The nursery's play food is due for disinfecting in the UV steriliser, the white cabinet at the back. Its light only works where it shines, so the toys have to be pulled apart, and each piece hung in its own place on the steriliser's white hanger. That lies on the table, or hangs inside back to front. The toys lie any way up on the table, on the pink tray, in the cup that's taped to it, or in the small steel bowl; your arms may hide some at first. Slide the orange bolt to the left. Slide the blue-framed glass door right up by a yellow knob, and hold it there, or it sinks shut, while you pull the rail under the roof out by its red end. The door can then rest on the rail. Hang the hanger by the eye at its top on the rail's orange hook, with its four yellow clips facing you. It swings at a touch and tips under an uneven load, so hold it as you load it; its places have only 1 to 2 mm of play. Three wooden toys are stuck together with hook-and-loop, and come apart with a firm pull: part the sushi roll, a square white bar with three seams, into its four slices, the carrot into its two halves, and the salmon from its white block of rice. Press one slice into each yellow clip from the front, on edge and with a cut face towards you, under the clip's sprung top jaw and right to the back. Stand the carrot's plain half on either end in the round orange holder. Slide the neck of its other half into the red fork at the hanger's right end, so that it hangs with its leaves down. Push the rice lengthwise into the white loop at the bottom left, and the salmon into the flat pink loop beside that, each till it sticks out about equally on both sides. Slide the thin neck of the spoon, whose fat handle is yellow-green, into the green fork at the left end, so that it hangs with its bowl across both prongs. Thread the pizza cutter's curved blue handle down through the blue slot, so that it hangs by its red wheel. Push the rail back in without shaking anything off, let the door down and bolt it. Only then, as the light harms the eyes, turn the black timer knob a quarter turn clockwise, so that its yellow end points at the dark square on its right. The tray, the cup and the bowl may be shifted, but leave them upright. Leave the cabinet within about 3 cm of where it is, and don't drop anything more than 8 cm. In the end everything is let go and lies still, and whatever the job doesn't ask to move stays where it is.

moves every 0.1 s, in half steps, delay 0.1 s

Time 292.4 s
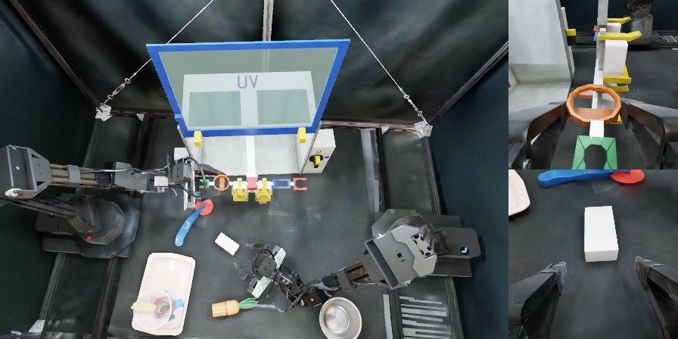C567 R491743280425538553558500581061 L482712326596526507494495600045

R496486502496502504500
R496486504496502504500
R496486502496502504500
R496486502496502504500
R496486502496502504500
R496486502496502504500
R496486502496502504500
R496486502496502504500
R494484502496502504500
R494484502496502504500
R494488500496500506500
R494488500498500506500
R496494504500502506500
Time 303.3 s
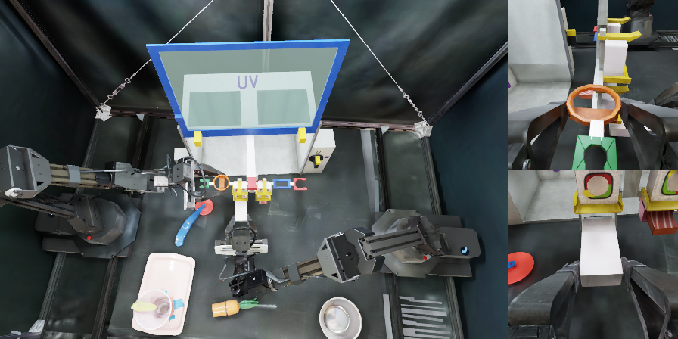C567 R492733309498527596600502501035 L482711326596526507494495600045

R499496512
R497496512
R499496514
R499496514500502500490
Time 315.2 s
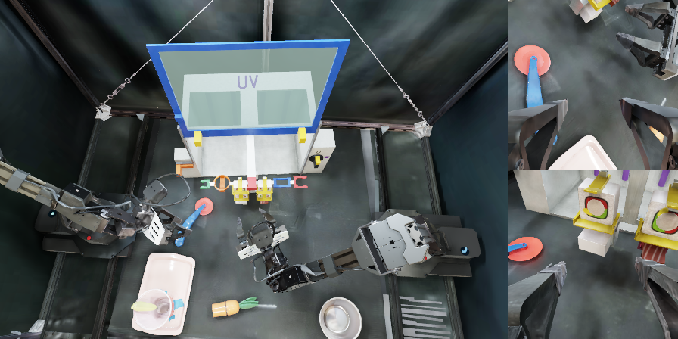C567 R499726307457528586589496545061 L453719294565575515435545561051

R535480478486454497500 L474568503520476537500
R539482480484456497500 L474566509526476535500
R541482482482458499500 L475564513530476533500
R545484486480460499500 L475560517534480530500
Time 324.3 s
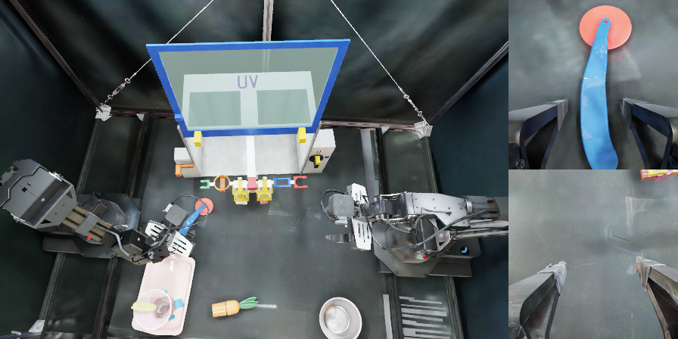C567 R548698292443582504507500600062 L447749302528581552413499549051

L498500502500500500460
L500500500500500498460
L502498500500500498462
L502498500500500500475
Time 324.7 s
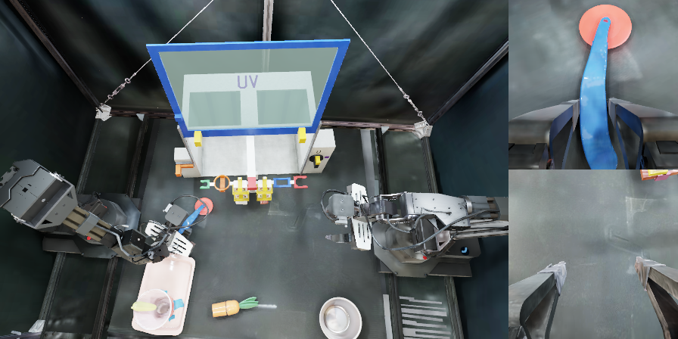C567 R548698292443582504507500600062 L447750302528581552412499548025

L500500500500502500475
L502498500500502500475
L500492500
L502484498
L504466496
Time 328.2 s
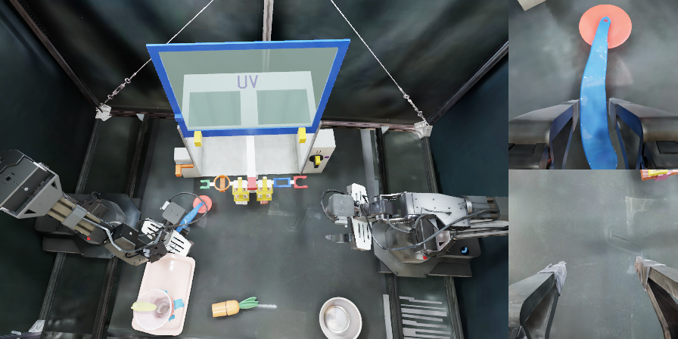C567 R547698292442581504507500600054 L448741301528581552413499548025

R492502494485508517487 L544470466515498481490
R490508494479512519500 L556466457521498477490
R492508496481512517500 L552468459521500479490
R492510494481512519500 L554470461521500479490
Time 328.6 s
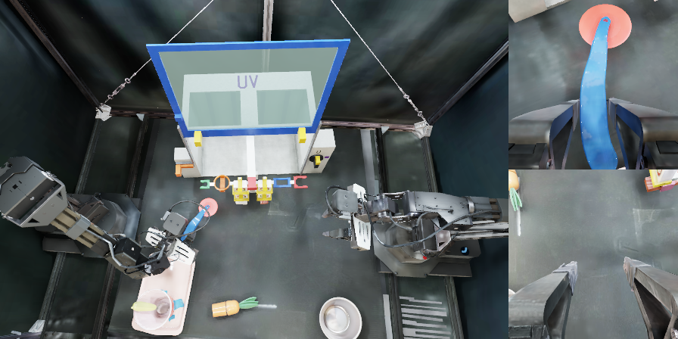C567 R545696291433574499512511599041 L455736295536571560412504548025

R492510494481512523500 L562470459523498475490
R494510496483512519500 L554474463521498477490
R492510496481514519500 L558476463523500477490
R490510494479514521500 L566476461523498475490
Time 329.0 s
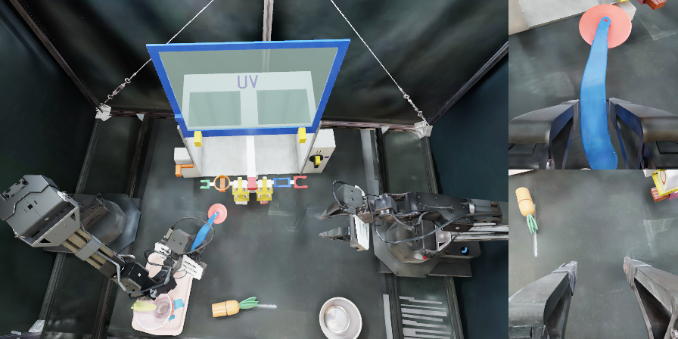C567 R543696290424565497516524596041 L465732288544558569413510548025

R492512496481512517500 L556478467519498477490
R488512497481514517500 L560478467521498477490
R484512495477518519500 L568478467523498475490
R486512495481514517500 L559480471521498477490
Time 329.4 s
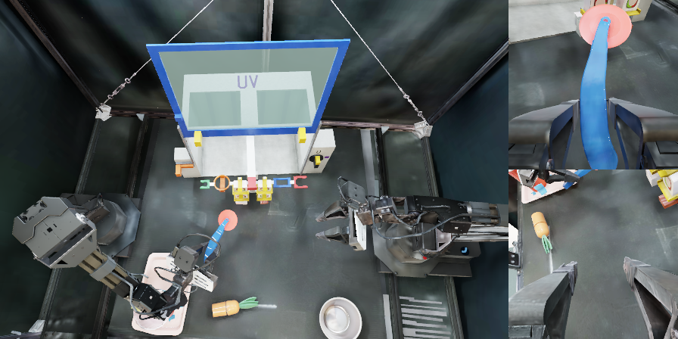C567 R540696290416554497521538590041 L476729283549542576413515548025

R482516491481514513500 L563478475521498477490
R474516491479518513500 L571476475523498473490
R477516489481516511500 L563478479519500477490
R467518488482520509500 L567476485519498475490
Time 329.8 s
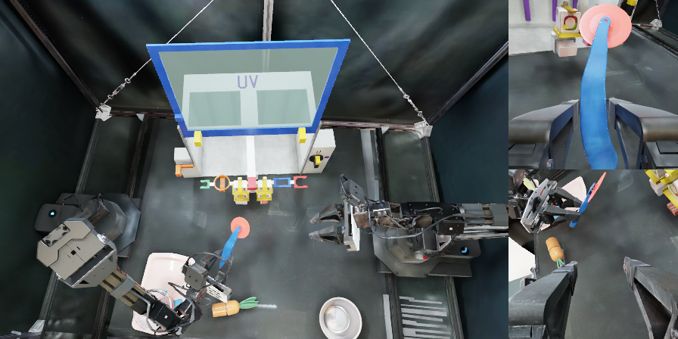C567 R535696289410544500525551583041 L486727278554525581416520550025

R461518490482520509500 L576474488521496473490
R470520491486520503500 L554478495515496479490
R482518493492516498500 L534482500507496486490
R466514494490524496500 L526484501506498490490
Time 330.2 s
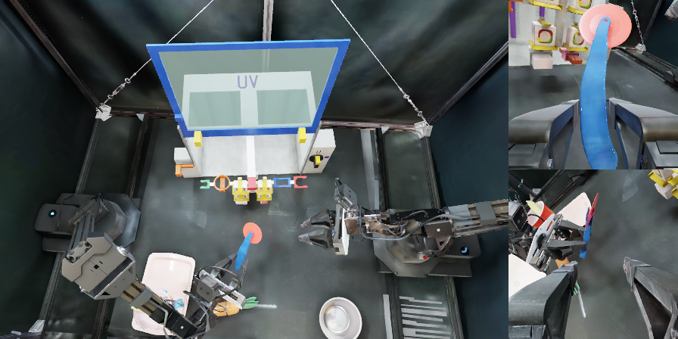C567 R530698288409541506531558576041 L495725276555511583417524551025

R449508490488530499500 L526484501506498492490
R453508488490526498500 L522484503504498492490
R461506488494522498500 L514486505502498494490
R466504492498520498500 L508488504
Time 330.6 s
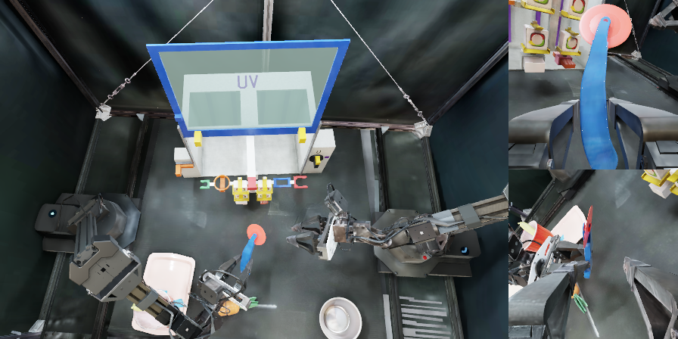C567 R522699287411542518543562565041 L498725276555507583418525552025

R467504490500518498500 L506488506
R474502491500514498500 L504488506
R480502493500510498500 L504488506
R484500495500506498500 L504490504
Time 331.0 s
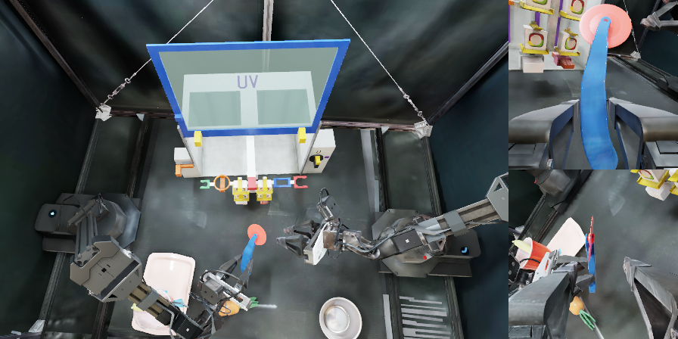C567 R517699286414543527551563559041 L498725276555507583418525552025

R486500493500506498500 L504488506
R484500491502506498500 L504488506
R483500489502506498500 L504488506
R488500491502506498500 L504488506
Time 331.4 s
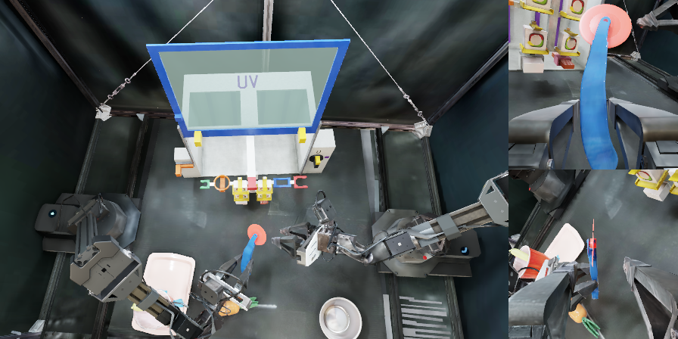C567 R514700286416545532555563555041 L498725276555507583418525552025

R492498492 L504488506
R496498494 L504490506
R498500494 L502490502
R500500494 L502492498
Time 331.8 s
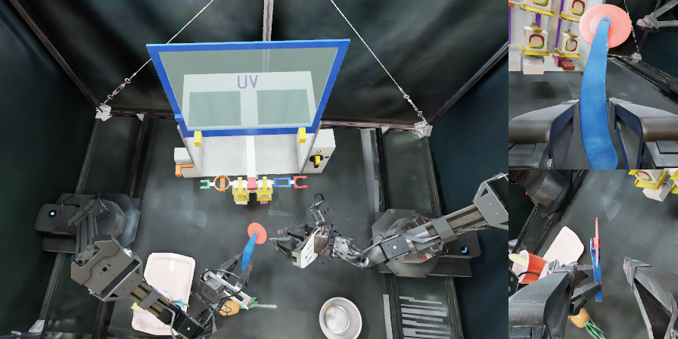C567 R513700286418545534556563554041 L498724277554507584418526551025

R500498494 L502492496
R500498496 L502494498
R500498494 L502494498
R500498494 L502494498
R500498494 L502494498
R500498494 L502494500
R500498496 L502492498
R500498496 L502494498
R500498496 L502494500
L502494498
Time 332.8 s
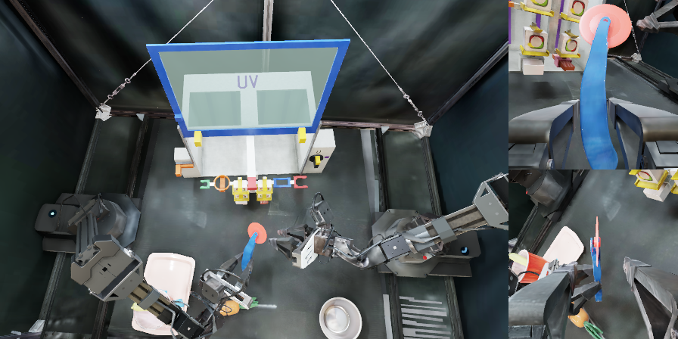C567 R513700285417545534556562555041 L498724276554506584418526551025

R500500494 L502494500
L502494500
L502494500
L500494498
L502494498
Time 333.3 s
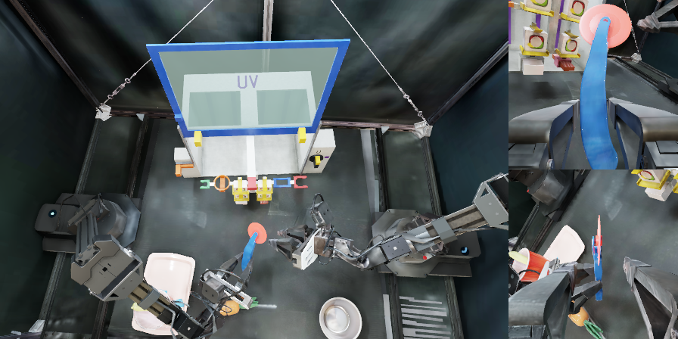C567 R513699285417545533555562556041 L498724276554506584418526551025

L502494500
L502492498
L500494498
L502494498
L502494498
L500494500
L500494498
L502494498
L502494498
L502494500
L500494498
R494504504 L502494498
R486506507500498502500 L502494498
R478506509 L502494498
R477506515 L500494498
R477502515 L502494500
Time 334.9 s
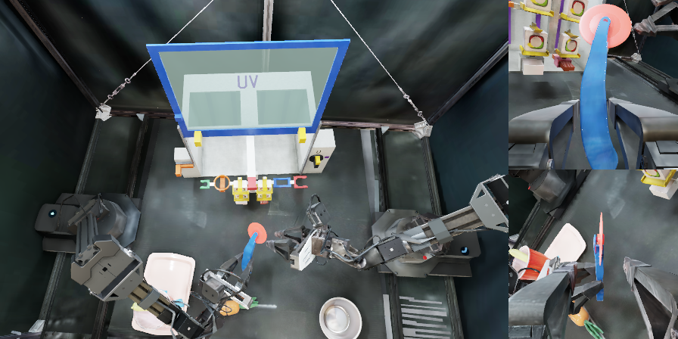C567 R511702285416545532555562557041 L498724276554506584418526551025

R477500511500500504500 L502494498
R478496509 L500494498
R481498511 L502494498
R481496511 L500494498
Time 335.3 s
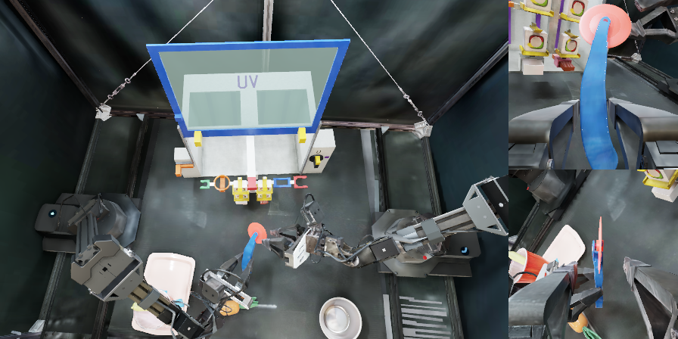C567 R508703286416544531554562557041 L498724276554506584418526551025

R483494511500500504500 L500494498
R486492509 L500494498
R490492506 L500494498
R494492506 L502494498
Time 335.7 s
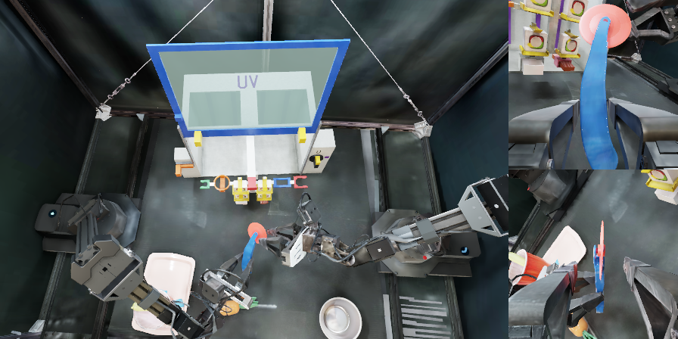C567 R507704286415543531553562558041 L498724276554506584418526551025

R494492506 L500494498
R494490506 L500494498
R494490506 L500494498
R494490506 L500494498
R494492506 L500494498
R496494508 L502494498
R494492508 L500494498
R494492506
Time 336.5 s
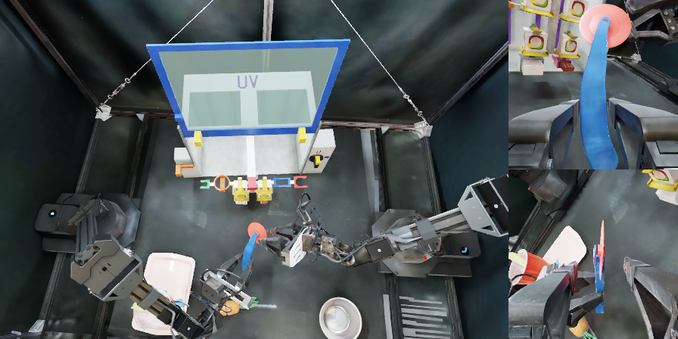C567 R507704286415543531553562558041 L498724276554506584418526551025

R494490506
R496494506
R494490506
R496492506
R494490506
R494490506
R494490506
R496492506
R496492506
R496494506
R496494506
R496494504
R496494504
R496494504
R496494504
R496494504
R496494502
R498494502
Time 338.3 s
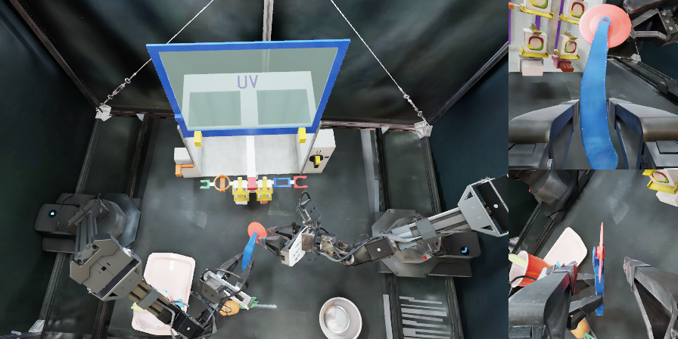C567 R506703287415543531553563557041 L498723276554507584418527551025

hold
hold
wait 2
R500498502500500500460
R500498502500500500460
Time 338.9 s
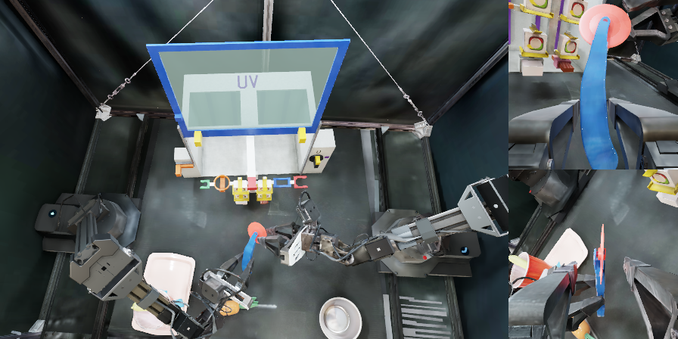C567 R506703287415543531553563557028 L498723276554507584418527551025

R500498500500500500473
R500498498500500500493
hold
hold
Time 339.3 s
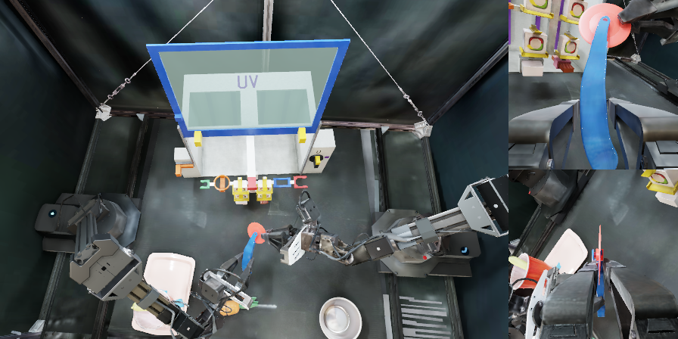C567 R506703287416543532553563556004 L498723276554506584418527551025

hold
hold
hold
hold
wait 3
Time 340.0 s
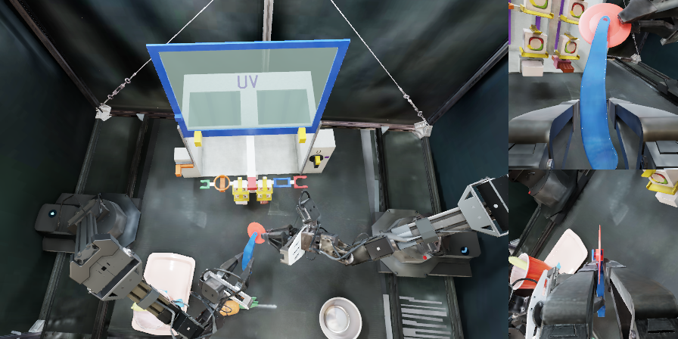C567 R506703287416543532553563556004 L498723276554506584418527551025

hold
L500502500500500500521
L500502500500500500521
L498498496500500500517
L496494492
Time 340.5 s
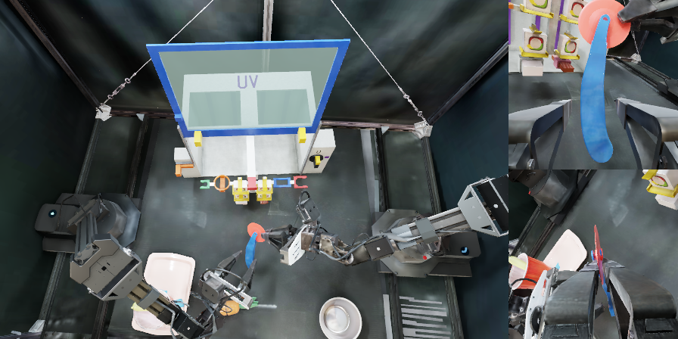C567 R506703288416543532553562557002 L498723276554507584418526551044

L485482483500500502500
L477470475498502504500
L472458491495508514518
L471456513491514524518
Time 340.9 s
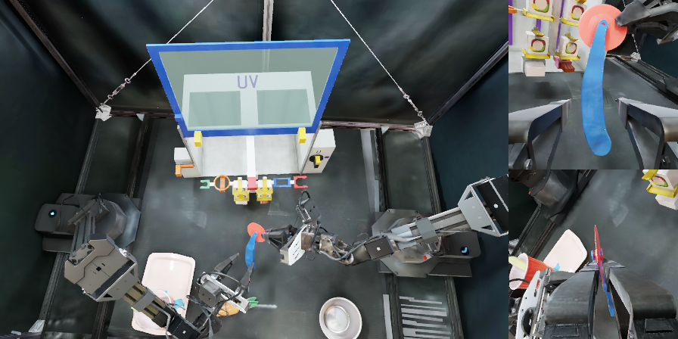C567 R506702288416543532553562557002 L495720273556510582419524553051

R512484505500492500499 L472456541487518531511
R522466509504484502499 L475458559484520533500
R537452520508476502499 L477464565483520529500
R545450528512474501499 L477468563483520523500
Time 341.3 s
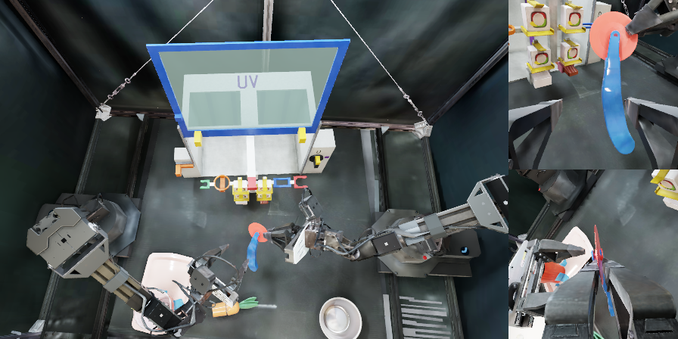C567 R509696288412541525547563562002 L491711280563528573422514561061

R543452526512476501499 L480476551485518519500
R545456530516476503499 L478478551485520517500
R548458534518476505499 L475476555485522515500
R544466532516480503499 L479478553485518513500
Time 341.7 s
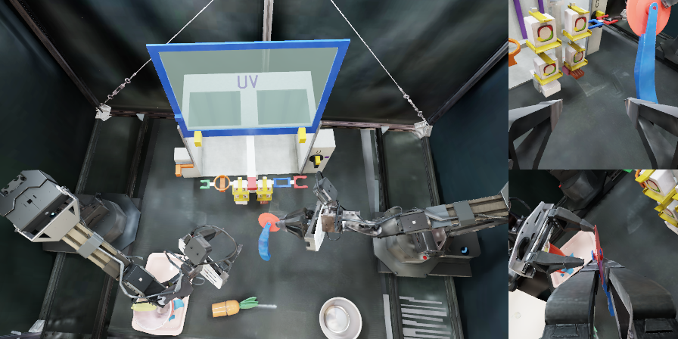C567 R516685293407535514533558574002 L486705288568542560430513570061

R542468536522480503499 L477480557485522511500
R542468538526480503499 L473480561484528509500
R534478534522486503499 L477484555488524505500
R530480539522488503499 L475486555492524500500
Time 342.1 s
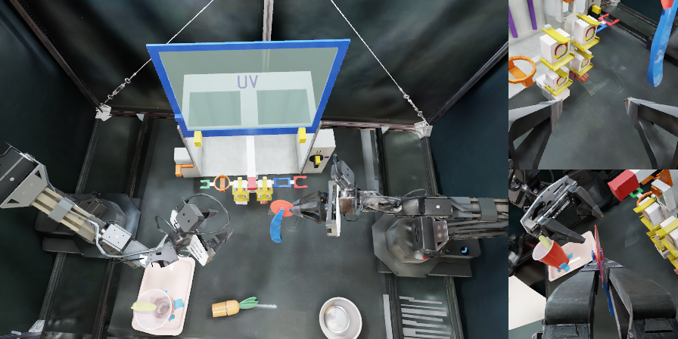C567 R523676300405529509522546586002 L482700298574549545440518578061

R526480539524488503499 L471488557494528500500
R522484539520490503499 L475490553496524500500
R518480545522490501499 L473494557502526496500
R514472549528486503499 L467500558506530492500
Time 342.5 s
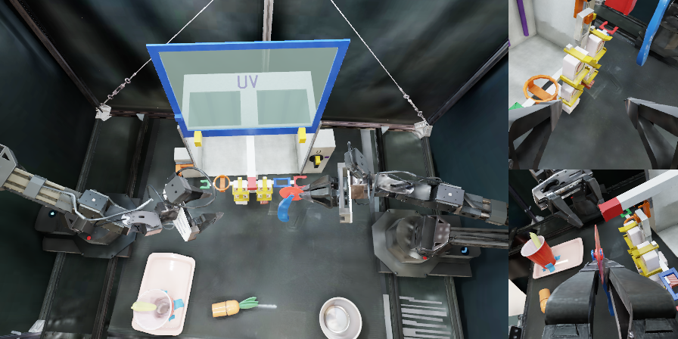C567 R528672306403525507515532594002 L476695307582548532454521587061

R508478540520490501499 L476504545506522494500
R500476546522488501499 L478508543510520494500
R494474548526482501499 L474516541518524493500
R489474565530480501499 L468522548522528493500
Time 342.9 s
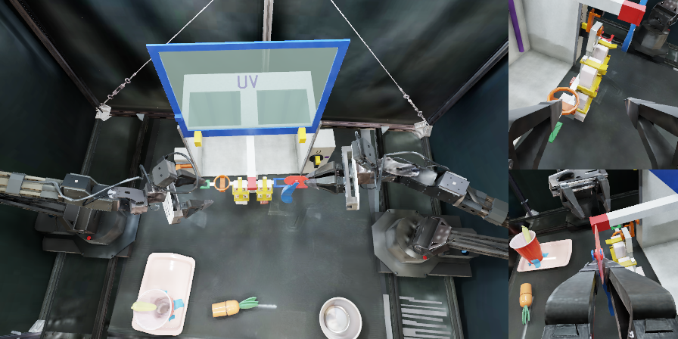C567 R530668313403523503507516598002 L472693315588541523467519593061

R490484547516486501499 L477524531514518499500
R489494521500492502499 L492522510504510504500
R490502504494498500499 L504520496500504506500
R492504504 L504518498498502506500
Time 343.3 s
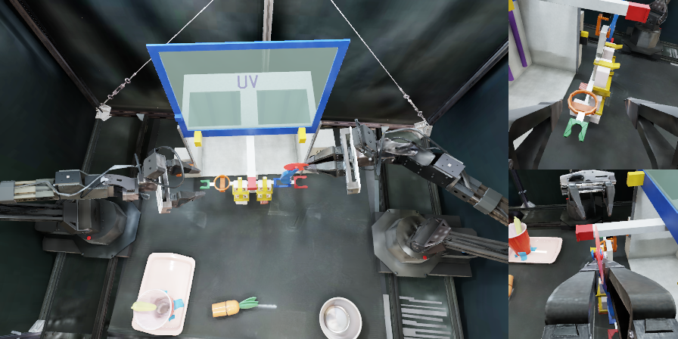C567 R529665319403523499500504600002 L468694320592535517477511597061

R492504504 L504518502
R492502504 L504518502498500506500
R492500504494500502499 L504518500496500506500
R492502502494500502499 L504518502496500506500
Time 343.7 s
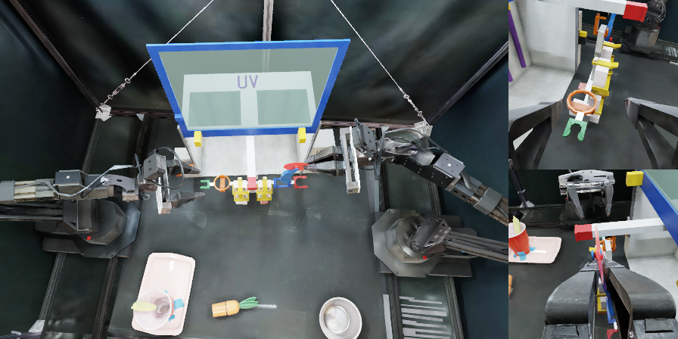C567 R529665319403523500500504600002 L468694320592535517478510597061

R492502502494500500499 L504518502496500506500
R492504502 L504518502496498506500
R492506502 L504518504496498506500
R492502502494498500499 L504518502496498506500
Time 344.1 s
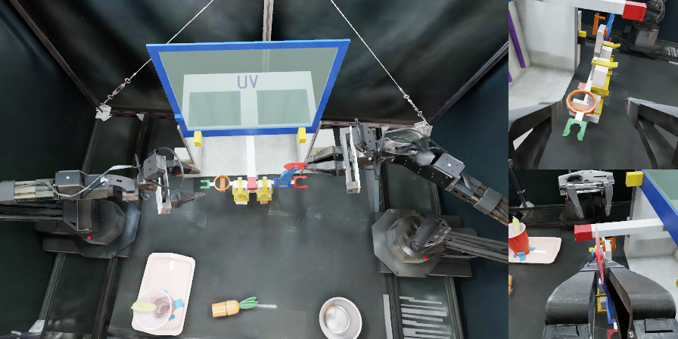C567 R529665319403523500500504600002 L468694320592536518477510597061

R492502502494498502499 L504518500496500506500
R492504502494500500499 L506518500496500506500
R492504504 L506516500
R492506506494500500499 L506518500496500506500
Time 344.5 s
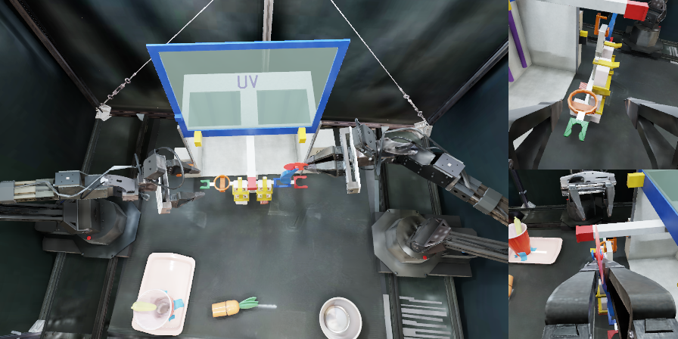C567 R529665319403523499500503600002 L468694320592536518477510597061

R492504504494500500499 L506518502496500506500
R492504502494500500499 L506518502496500504500
R492504504494500500499 L506518500496500504500
R492504504494500500499 L504516502496498504500
